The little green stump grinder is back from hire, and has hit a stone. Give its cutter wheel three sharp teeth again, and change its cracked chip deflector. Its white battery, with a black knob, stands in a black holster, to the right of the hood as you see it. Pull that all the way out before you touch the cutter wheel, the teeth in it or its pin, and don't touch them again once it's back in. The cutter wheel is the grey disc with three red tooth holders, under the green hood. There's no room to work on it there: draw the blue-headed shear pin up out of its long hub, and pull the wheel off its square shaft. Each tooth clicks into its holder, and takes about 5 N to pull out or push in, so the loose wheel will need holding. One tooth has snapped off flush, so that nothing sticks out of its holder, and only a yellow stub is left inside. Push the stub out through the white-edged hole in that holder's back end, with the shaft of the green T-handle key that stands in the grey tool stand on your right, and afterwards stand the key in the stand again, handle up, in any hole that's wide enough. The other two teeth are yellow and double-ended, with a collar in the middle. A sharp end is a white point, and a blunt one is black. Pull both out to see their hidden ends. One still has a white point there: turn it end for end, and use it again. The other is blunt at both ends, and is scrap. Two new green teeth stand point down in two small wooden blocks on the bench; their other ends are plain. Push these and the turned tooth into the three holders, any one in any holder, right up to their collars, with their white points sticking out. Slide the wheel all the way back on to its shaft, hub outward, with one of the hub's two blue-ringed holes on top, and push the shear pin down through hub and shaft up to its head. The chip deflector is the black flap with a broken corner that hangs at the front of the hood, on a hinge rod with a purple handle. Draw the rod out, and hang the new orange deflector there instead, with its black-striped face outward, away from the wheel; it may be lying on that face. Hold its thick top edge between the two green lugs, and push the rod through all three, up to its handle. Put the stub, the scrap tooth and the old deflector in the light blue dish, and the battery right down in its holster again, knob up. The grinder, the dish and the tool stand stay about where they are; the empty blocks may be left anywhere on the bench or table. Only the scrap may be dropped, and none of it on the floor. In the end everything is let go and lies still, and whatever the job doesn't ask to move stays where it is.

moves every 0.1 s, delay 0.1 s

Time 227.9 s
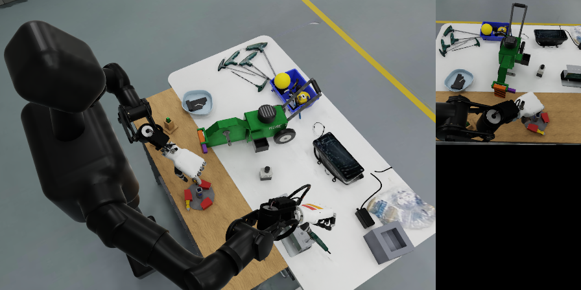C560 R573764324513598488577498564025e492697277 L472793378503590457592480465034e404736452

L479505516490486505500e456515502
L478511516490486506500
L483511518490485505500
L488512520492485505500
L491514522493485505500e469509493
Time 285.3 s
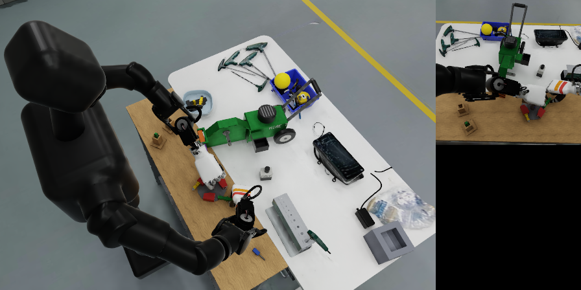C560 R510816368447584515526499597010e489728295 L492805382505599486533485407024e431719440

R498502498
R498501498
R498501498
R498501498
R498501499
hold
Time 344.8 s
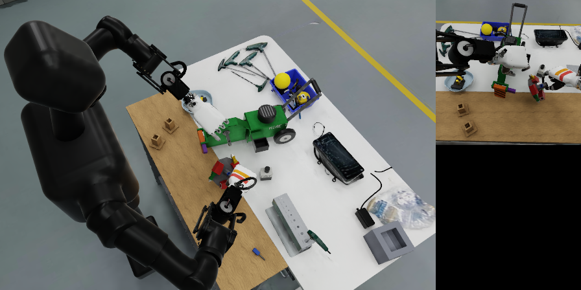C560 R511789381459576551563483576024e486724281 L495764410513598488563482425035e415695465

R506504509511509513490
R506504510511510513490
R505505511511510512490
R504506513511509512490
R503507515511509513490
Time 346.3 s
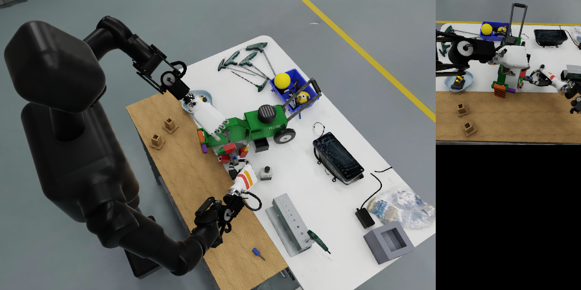C560 R515796400462519591592498539024e474745298 L495764410513598488563482424035e415695465

R500500506502501501490
R500499506
R499499506
R500499505
R500499502
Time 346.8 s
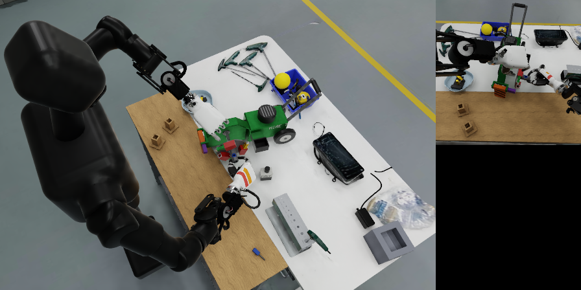C560 R515796403463517591593499538024e473746301 L495764410513598488563482424035e415695465

hold
hold
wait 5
R498501502
R496502504501500500490
R496502506
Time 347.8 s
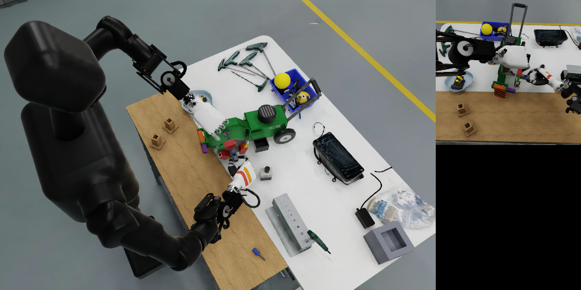C560 R515795403463516592593498538024e473746301 L495764410513598488563482424035e415695465

R497502507
R498501507
R499500508
R498500508
R498500508
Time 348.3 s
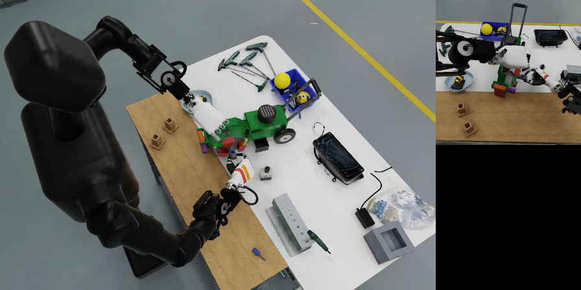C560 R514796407463516592593498537024e473747304 L495764410513598488563482424035e415695465

R498500505
R499500503
hold
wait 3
R498500506
R497500511
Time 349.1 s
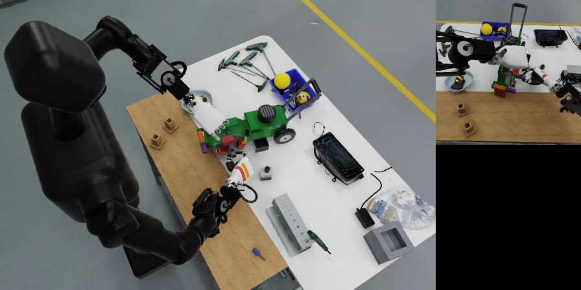C560 R513796409463516592593498537024e473747306 L495764410513598488563482424035e415695465

R496499514
R496499514
R496500514
R496500513
R497499509
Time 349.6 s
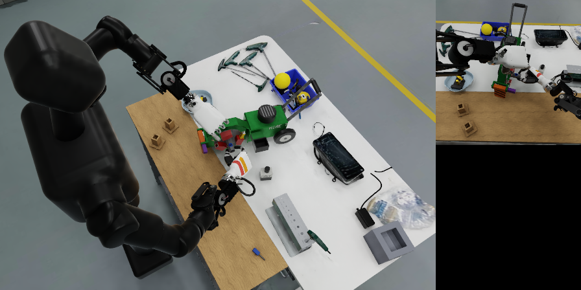C560 R511796415463516592593498537024e472747311 L495764410513598488563482424035e415695465

R498500506
R498500506e505496505
R498500507e505496506
R498499507
R498499507
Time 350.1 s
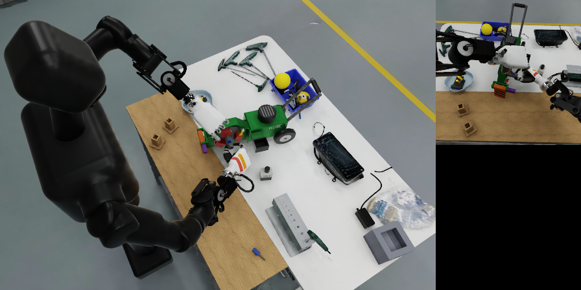C560 R511796418463516592593498537024e473746314 L495764410513598488563482424035e415695465

R498500507
R498500504
R498499503
R498499502
R498499502
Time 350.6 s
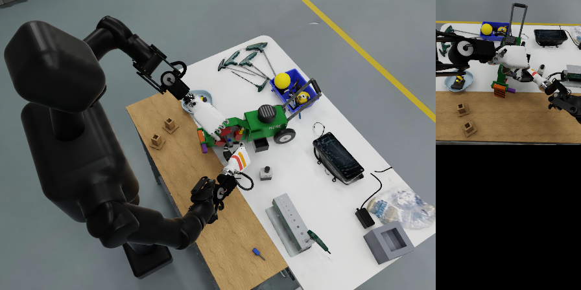C560 R511796420463516592593498537024e473746316 L495764410513598488563482424036e415695465

R498499502
R498499502
R498499502
R498499502
R498499502
R498499502
R498499502
R498499502
R498499502
R498499502500500501522
R498499502500500501522
R498499502500500500517
R499501500500500500505
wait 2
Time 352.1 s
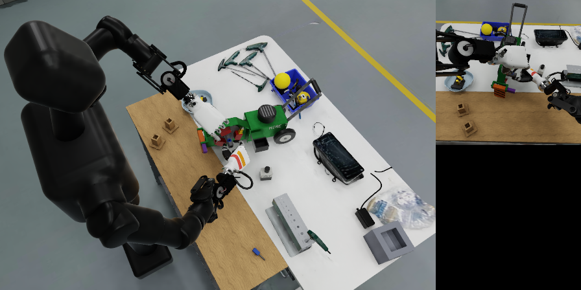C560 R510795420463516592593498537033e473746315 L495764410513598488563482424036e415695465

hold
R505500490
R509498481
R511497476
R511496476
R510496470495498496500
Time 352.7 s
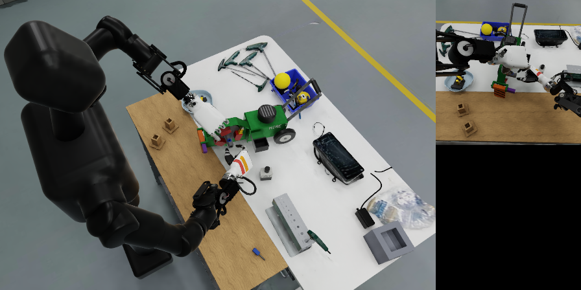C560 R513795412463516592593499538033e475745308 L495764410513598488563482424036e415695465

R509495465489496493500
R506496474491497494500
R506497474491496494500
R506498469488495493500
R508497474490497494500
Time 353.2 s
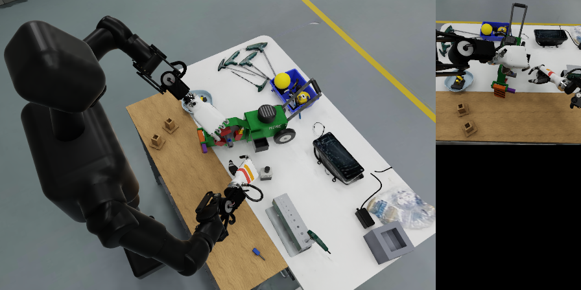C560 R517794397460537584590496544033e480738295 L495764410513598488563482424036e415695465

R506496475491496494500
R505498469488495493500
R507498474490497494500
R506499475490496494496
R506501470488495492500
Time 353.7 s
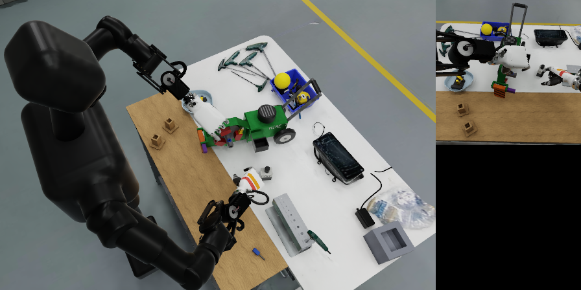C560 R519793385459553574586496550033e484731286 L495764410513598488563482424036e415695465

R507499475491497494500
R506500476491496494500
R507502470488495492500
R507501475490497494500
R506502476491497495500
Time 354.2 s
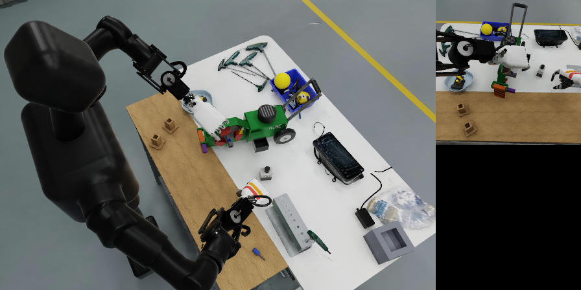C560 R522795371462571559582496557033e485723280 L495764410513598488563482424036e415695465

R506504470488495493500
R506503475490496494500
R506503476491497494500
R506506470488496493500
R505505475490496495500
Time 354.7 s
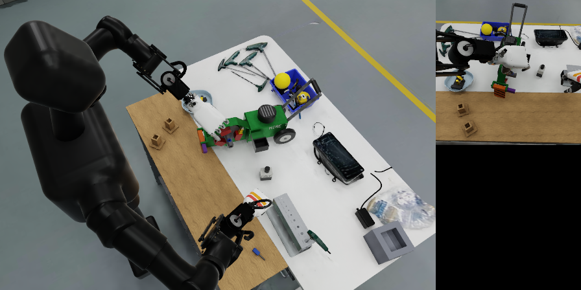C560 R525797357467585542578499563033e486717276 L495764410513598488563482424036e415695465

R505504477491496494500
R506507471488495493500
R505506475490497495500
R506506476491497494500
R506510472489495493500
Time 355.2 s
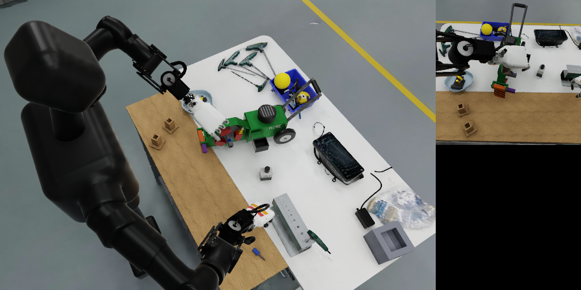C560 R528801344475594523573503568033e486713273 L495764410513598488563482424036e415695465

R504509475490497495500
R505510475490497495500
R506511474490496494500
R505511474490497495500
R502506484495499497500
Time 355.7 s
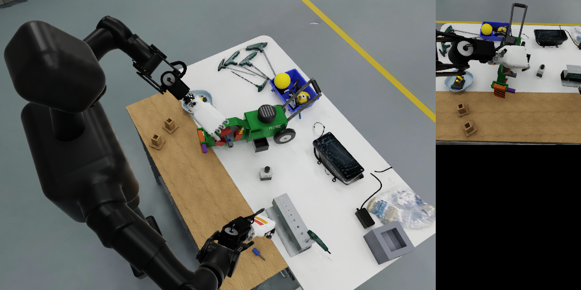C560 R531806331484599504569508572033e485712272 L495764410513598488563482424036e415695465

R502505488496499498500
R503506487495498497500
R503506487495499497500
R501505490496499498500
R500504492497499499500
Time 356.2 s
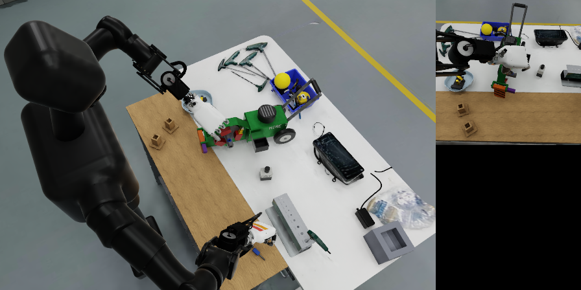C560 R532808324490599495567511573033e485712271 L495764410513598488563482424036e415695465

R501504492497499499500
R501504492497499498500
R501504492497499498500
R500504493497499499500
R501502496
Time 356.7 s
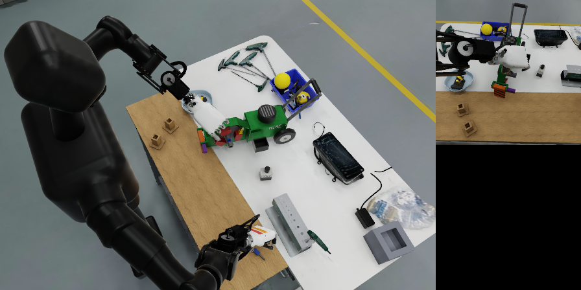C560 R533810321492599489566513574033e485712271 L495764410513598488563482424036e415695465

hold
hold
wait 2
R499506499
R498511499
R498510499
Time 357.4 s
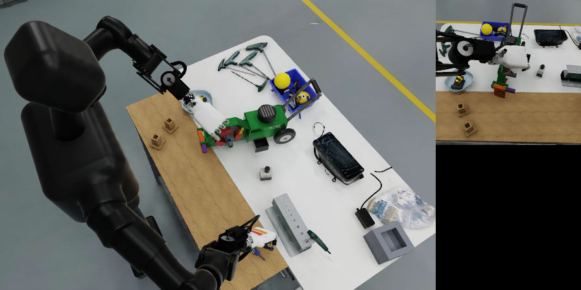C560 R533812320493599489566513574033e485713272 L495764410513598488563482424036e415695465

R498508499
R499507499
R498508499
R499507499
R499506500500499500494
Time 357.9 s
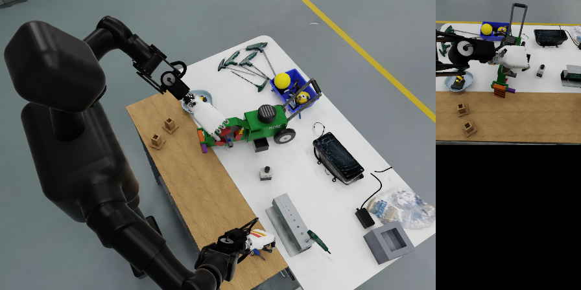C560 R532816319493599489566513574033e485716273 L495764410513598488563482424036e415695465

R499505500500499500494
R499504500501500500493
R499504500501500500495
R499503500
hold
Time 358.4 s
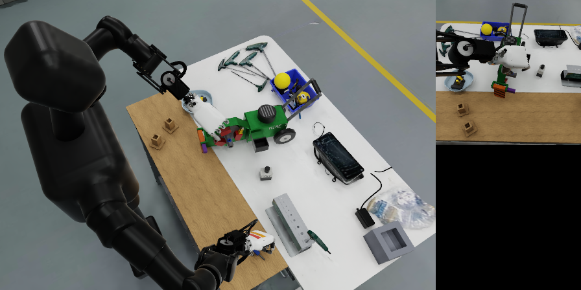C560 R532818319493599489566513574024e484717273 L495764410513598488563482424036e415695465

R499500501500500501480
R499500501500500501480
R500500500500500500493
R500500500500500500493
R500500500500500500493
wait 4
R500488500 L496492505499499500500
R500475501 L491484510497497501500
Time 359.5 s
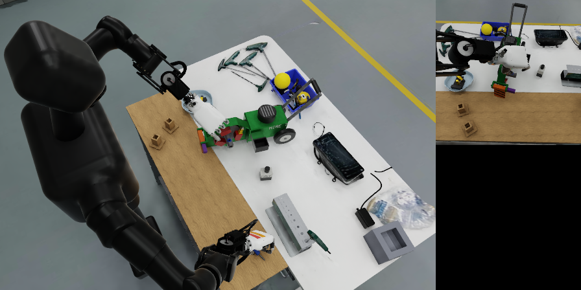C560 R532817319492599489566514574013e484717273 L495764411513598487563482425036e414695466

R500473515505502502493 L494487509498497500500
R498478528509504505493 L499495506
R496484529509503505493
R496485530510503505493
R494486532511504506493
